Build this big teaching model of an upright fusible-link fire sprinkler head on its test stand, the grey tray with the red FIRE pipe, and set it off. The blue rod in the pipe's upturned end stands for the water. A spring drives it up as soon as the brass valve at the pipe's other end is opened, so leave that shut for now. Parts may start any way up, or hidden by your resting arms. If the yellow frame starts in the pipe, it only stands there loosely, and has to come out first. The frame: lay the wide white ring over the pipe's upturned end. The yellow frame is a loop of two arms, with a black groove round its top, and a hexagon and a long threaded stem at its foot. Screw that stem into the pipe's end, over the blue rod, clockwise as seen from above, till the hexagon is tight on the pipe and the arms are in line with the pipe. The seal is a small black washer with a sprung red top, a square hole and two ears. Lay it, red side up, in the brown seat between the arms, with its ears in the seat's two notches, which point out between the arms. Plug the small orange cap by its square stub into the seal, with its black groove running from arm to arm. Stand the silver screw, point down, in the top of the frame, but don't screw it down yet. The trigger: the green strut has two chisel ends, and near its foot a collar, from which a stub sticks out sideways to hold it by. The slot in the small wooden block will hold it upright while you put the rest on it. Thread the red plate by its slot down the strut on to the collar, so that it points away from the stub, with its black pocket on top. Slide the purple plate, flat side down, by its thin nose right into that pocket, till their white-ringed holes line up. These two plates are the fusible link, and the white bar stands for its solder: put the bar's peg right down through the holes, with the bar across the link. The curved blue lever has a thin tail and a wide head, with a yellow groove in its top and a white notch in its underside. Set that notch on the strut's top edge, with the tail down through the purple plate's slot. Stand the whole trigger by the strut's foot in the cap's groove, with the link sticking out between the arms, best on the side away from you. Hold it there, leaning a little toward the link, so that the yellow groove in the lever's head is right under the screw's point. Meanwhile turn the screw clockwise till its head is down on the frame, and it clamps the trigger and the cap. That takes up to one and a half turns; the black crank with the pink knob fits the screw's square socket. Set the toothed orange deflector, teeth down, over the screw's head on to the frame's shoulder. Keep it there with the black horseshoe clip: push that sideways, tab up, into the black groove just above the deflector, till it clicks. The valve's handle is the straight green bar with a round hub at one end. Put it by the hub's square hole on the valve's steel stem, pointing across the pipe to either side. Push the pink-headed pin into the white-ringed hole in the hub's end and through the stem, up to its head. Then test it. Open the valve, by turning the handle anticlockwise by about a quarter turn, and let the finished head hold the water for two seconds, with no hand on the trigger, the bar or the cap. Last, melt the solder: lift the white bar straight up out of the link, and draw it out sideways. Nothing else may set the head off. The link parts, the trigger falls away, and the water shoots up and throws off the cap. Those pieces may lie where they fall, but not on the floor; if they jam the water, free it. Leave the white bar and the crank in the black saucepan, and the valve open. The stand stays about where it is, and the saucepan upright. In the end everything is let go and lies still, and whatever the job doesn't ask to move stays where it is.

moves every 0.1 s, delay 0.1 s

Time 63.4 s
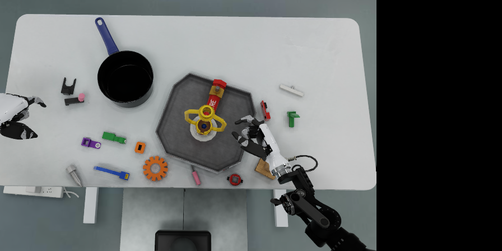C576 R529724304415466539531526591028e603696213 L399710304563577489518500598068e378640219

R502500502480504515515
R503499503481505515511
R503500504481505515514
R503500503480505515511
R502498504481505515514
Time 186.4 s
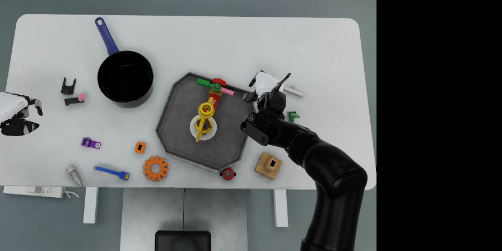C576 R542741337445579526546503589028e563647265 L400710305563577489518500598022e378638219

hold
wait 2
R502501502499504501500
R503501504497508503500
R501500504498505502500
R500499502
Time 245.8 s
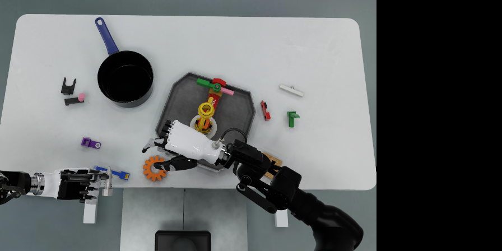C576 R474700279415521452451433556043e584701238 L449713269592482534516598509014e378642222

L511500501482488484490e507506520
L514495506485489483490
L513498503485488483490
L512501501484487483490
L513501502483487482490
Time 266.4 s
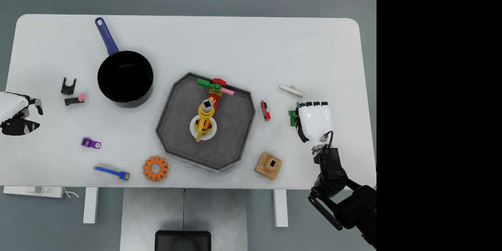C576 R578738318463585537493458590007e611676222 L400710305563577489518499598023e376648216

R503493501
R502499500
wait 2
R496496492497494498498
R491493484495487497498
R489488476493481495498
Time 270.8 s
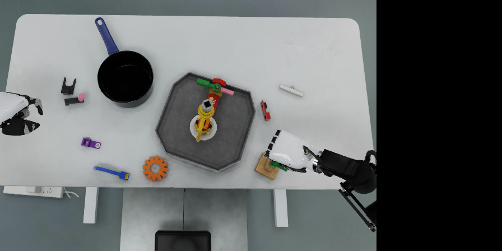C576 R559732282486595471412502548007e616657218 L400710305563577489518499598023e376648216

R500506500
R500504500
hold
R500500500
hold
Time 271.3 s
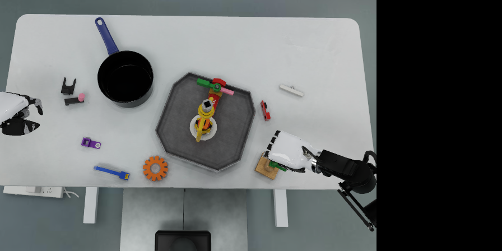C576 R559733282486595471412502548007e616658218 L400710305563577489518499598023e376648216

R500499500
hold
R500500500500500500516
R500500500500500500516
R500499500500500500511
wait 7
R504496507
R508492513
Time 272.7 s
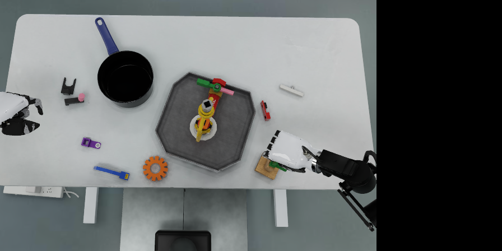C576 R560733282486595470412502548013e615658219 L400710305563577489518499598023e376648216

R509491520500503501500
R509493523500505502500
R504501523499512506505
R500509521497518509505
R499515519495521510510
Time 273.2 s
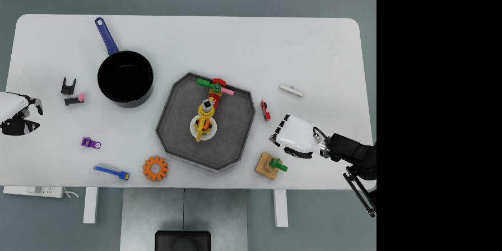C576 R563730292477593472419498559015e614660222 L400710305563577489518499598023e376648216

R498516520495522510509
R498517521495523510510
R498517521495523511508
R498517520495523511510
R497516521495523511508
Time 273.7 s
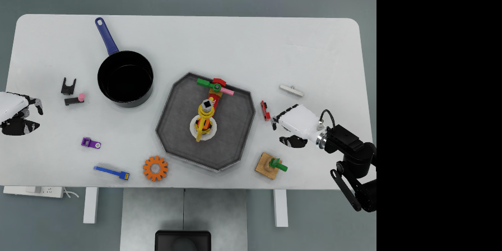C576 R562737304449584479452492587027e612668225 L400710305563577489518499598023e376648216

R496516521495523511505
R497516521496523511500
R497516519496521510500e491516510
R497515518496520510500e490515510
R497511517497516508500
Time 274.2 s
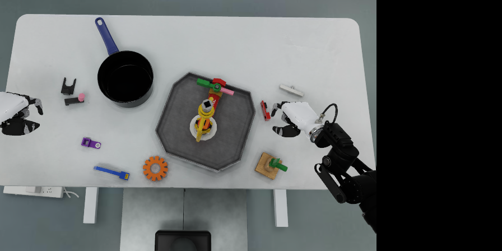C576 R561745316429570500496496600031e608678229 L400710305563577489518499598023e376648216

R496509514497513507500
R497508509498511505500
R498506507499509504500
R499505503499504502500
R499503501
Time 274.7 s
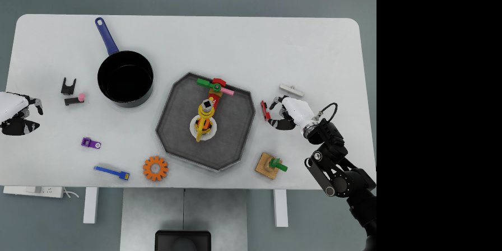C576 R560748320424564511513499599031e605683231 L400710305563577489518499598023e376648216

hold
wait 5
R500509500
R500517500
R499519500
R499518500
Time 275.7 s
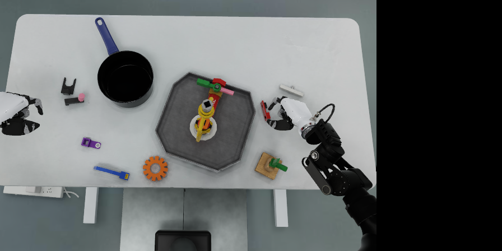C576 R560752321424564511513499599031e603685232 L400710305563577489518499598023e376648216

R499513500
R499510499
R500505499
R500502499
hold
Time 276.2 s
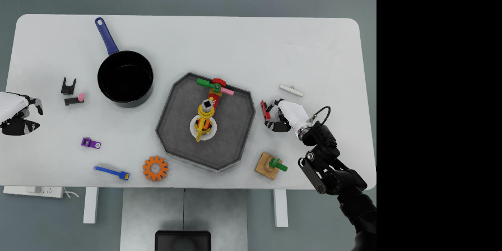C576 R560757321424564511513500599031e601687232 L400710305563577489518499598023e376648216

hold
R500501500500500500467
R500501500500500500467
R500500500500500500483
R500500500500500500483
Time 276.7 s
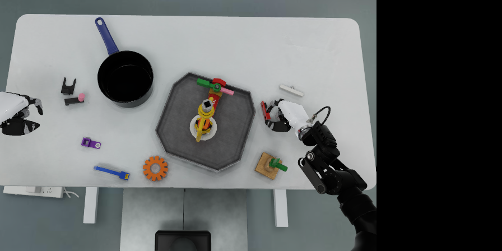C576 R560757321424564511513499599022e602687232 L400710305563577489518499598023e376648216

R500500500500500500483
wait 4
R500490500
R500480500
R501474501
R502473501
R502483501
R502493502
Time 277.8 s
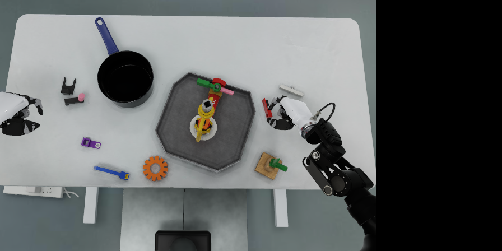C576 R560747321424564511513499599022e605683231 L400710305563577489518499598023e376648216

hold
hold
R494487497500498500490 L511495498495496496500
R488473494501495499490 L523489496491493492500
R482457492503492498490 L535483495488491489500
R480451490503490498490 L539481494485488487500
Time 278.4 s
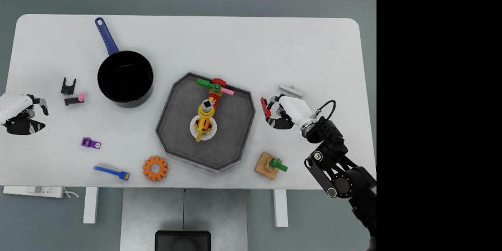C576 R555738318424565506507499600022e607678231 L408706304572568487508510599023e376647217

R477447490503489498490 L542480494485488487506
R477447489503490497490 L542481494485489487506
R475447489504489497490 L542481493485489486507
R475447489504488497490 L542480493485488486506
R474447488504488497490e501474507 L542480494485488487506
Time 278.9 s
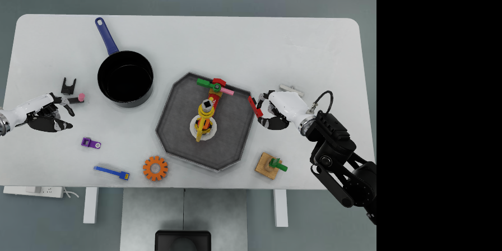C576 R544715312427568495489495599022e609669231 L427698301589545490492536593028e377647219

R472448488504488498490e499473509 L541480494485488487505
R472448488504488497490 L542481493485488487506
R471448488504488497490 L542482492485488487505e507481509
R468449487505487497490 L543478494486489487506
R466451485505486498490 L544467498490489486505
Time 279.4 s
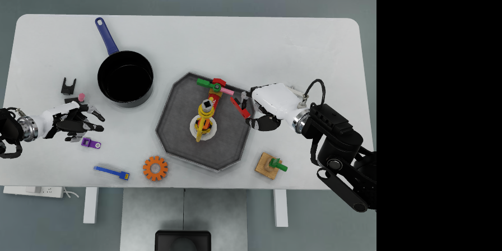C576 R528688303433572482465492593022e607657237 L450690297599516507484568571033e379642224

R467454485504486498490e488470515 L545469496489489486500
R469457487504487498490e487466514 L543476493486488487500
R475463490505489497490 L543479492485488487500
R477470491504490498490 L543480492486489487500
R481480492502492499490 L543481491485489487500
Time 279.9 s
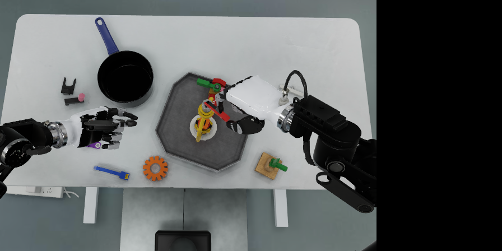C576 R516671296440576473447489584022e602647243 L470678296596495528490586551034e383636229

R484483493502494499490e492478502 L543482490485488487500e513490515
R491491496501497499490e496478496 L539485491486489488500e513489514
R498493500 L536484492489491489500
R500496501 L530487493491493491500
L525492493491494494500
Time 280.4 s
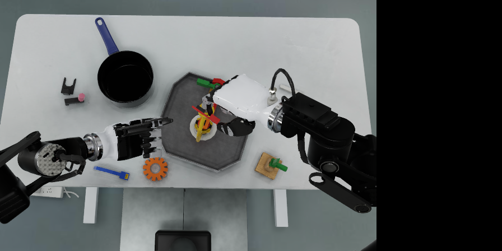C576 R511666294444577470441488580022e599640244 L489669293585482550504596527034e388633237

Re501489494 L522494501495497497500
Re501487493 L523495507499500499500
R501496501 L515496506e514490509
R500497500 L507499500e507490502
L502497500
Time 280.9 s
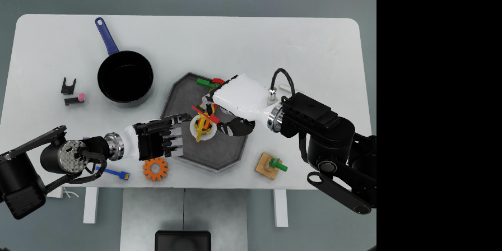C576 R511666294444577470441488580022e599637243 L498667295582482555507598521034e394632243

hold
hold
hold
L505500505499500499500
L510498509499501498500
L510499507
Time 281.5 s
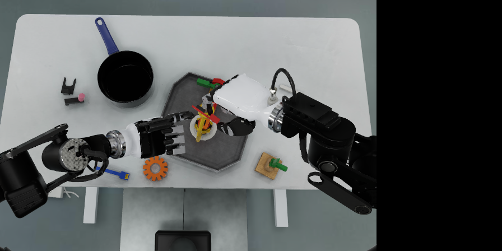C576 R511665294443577470441488580022e599637243 L500666296582481555509597521034e395630244

L508500504
L508500503e510490503
L508499504e511488502
L506496503
L502498500
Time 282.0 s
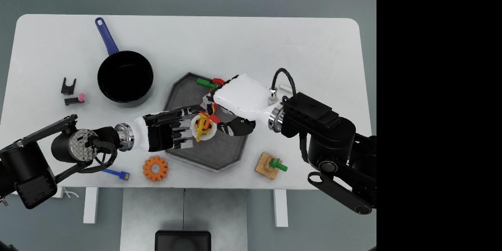C576 R511665294443577470441488580022e599637243 L504665299582481554509597520035e399628246

hold
hold
L500500501500500500462
L500500501500500500462
L499502501500500501479
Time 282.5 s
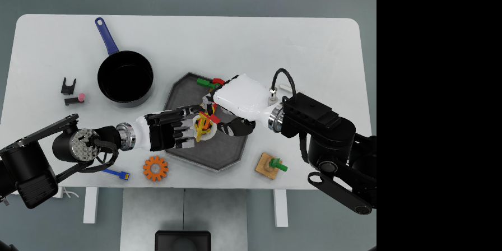C576 R511666294444577470441488580022e599637243 L504665299582480553510597521025e400627246

L499502500500500501479
L499502500500499501479
L499502501
L499502501
L499502500
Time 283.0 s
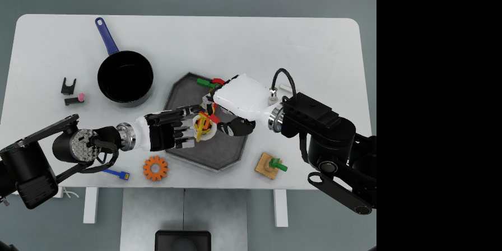C576 R511665294443577470441488580022e599637243 L504665299582480554510597521025e400627246

L499502500
L499502501
L499502501
L499502500
L499502500
L499502501
L499502501
L499502500
L499502500
L499502501
L499502500
L499502500
L499502501
L499502500
L499502500
L499502501
L499502500
L499502500
L499502501
L499502500
L499502500
L499502501
R500500500500500500515 L499502500
R500500500500500500515 L499502500
R500500500500500500513 L499502501
R501502501
R501502501
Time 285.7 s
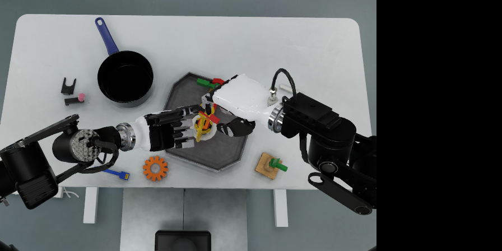C576 R510665294443577470441487580027e599637243 L504665299582481554509597521025e400627246

R501502501
R501501501
R501501501
R501501500
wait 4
R509499506
R516497511
R525497517
R530496519
R520498513
R507500505
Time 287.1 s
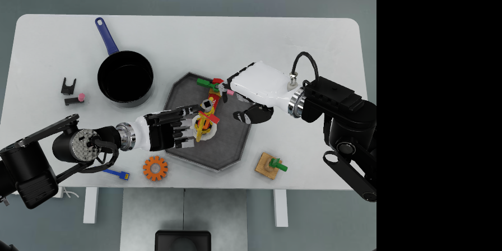C576 R520664300444577470441488580027e601638241 L504665299582481554509597521025e400627246

hold
hold
hold
R514509501499502501500 L488510498505498498490
R526516502498504501500 L476519496510496497490
R541525503497508501500 L463530493514493495490
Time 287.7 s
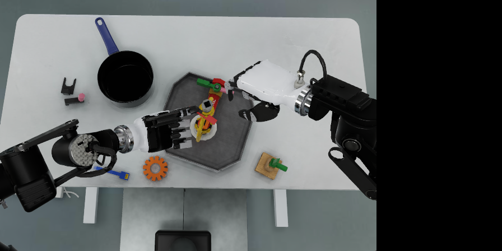C576 R525667302442576471443488581027e604640238 L499669298581476554509595529025e396631244

R547530503497509501500 L456533492518492493490
R552533503496510501500 L451538489517491492490
R551533502496510501500 L450539490517490492490
R552533502497510501500 L451541490517490492490
R552533502497510501500 L451542490516490492490
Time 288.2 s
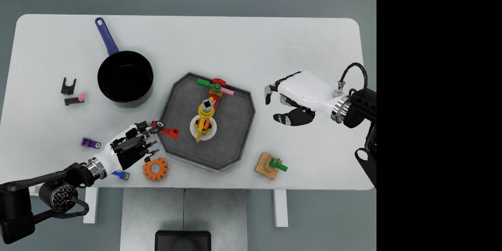C576 R549682304437574476456491589027e611644227 L477686293569446549513575565025e384646235

R552533502496510501500 L453542492514491493490
R552533502496509501500 L457542492514492494490
R552533502496509501500 L462540492511492495490e484566451
R552533502496510501500 L460544490508491496490e490563444
R548531502497509501500 L464542489505492497490e497553449
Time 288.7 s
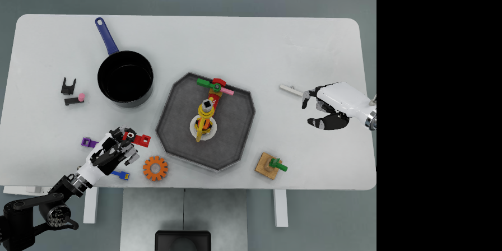C576 R574698306432571482471496595027e614646220 L460697290558427535512550586025e380668225

R545529502497508500500 L470540489503493498490e503543457
R537524501497507500500 L484528492499496498490
R528520501498506501500 L496510496498498498490
R522516501499504501500
R519514501499503500500 L499497501e501507487
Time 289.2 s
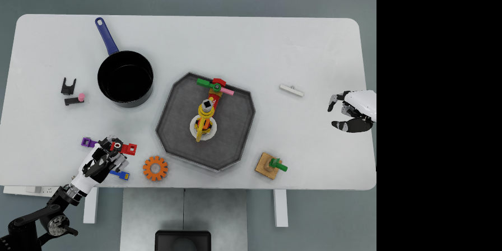C576 R591708308430570487481499598027e614648220 L453708287555425537508549587025e380681212

R510508501 L499497502e501507488
R502504500 L500504498
hold
hold
hold
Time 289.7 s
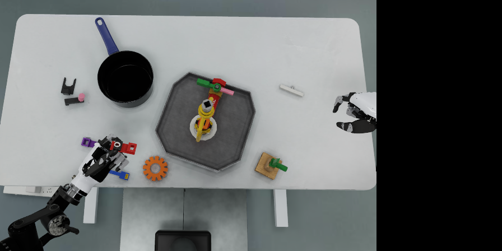C576 R594711308430570488483499599027e615649219 L453707287554424537508548587025e381683210

hold
R489498490498500501500
R477495480497501503500
R465491471496501504500
R458489467496502504500
R453489468495502505500
R451489470495502505500
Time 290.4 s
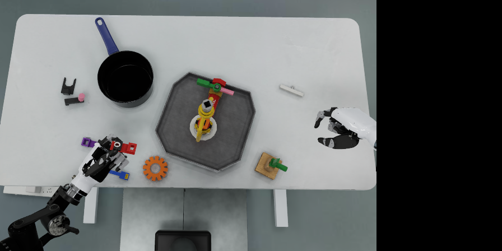C576 R578708295425564485485506599027e616645212 L453707287554424537508548587025e381683210

R449489474495501505506
R447489476495501505506
R445490479495501506506
R443491480495501506505
R442493484495501506505
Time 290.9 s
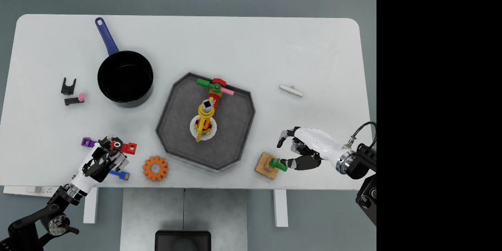C576 R552704282418555482489516598031e615643209 L453707287554424537508548587025e381683210

R440493487494500506500
R438494491494500506505
R437494494494500507505
R436496497494499507500
R436497501494499507500
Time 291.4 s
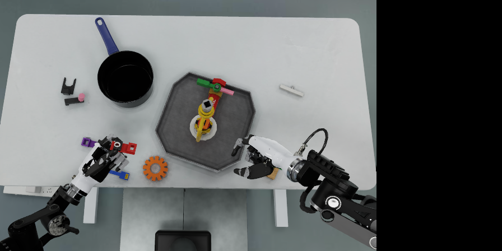C576 R519701276412542480491528596035e609648229 L453707287554424537508548587025e381683210

R435497505494499507500
R437498509494500506500
R438498514495500506500
R438500515494500506500
R444502517494500506500e453499534
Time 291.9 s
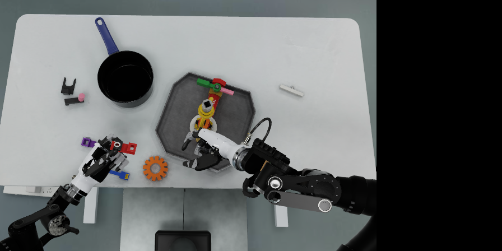C576 R492701281407530479491537593035e593651252 L453707287554424537508548587025e381683210

R449502519495500506500e455495526
R461502521497501504500
R468502518498500503500
R473506506
R475510497e475494508
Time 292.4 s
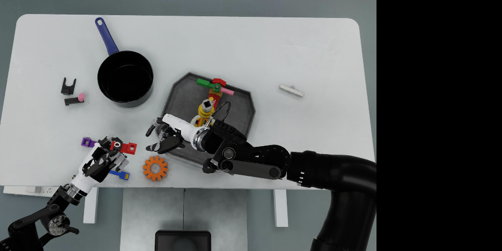C576 R469703289405521478489543590035e574652263 L453707287554424537508548587025e381683210

R485508495e484490504
R495500499
R499498501
hold
hold
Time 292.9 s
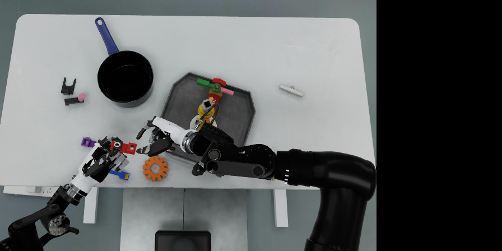C576 R466705288405521477488543589035e568650265 L453707287554424537508548587025e381683210

R496503499499500500500
R491506497
R491507496
R492505496e489492501
R493504498e489489501
R493502499
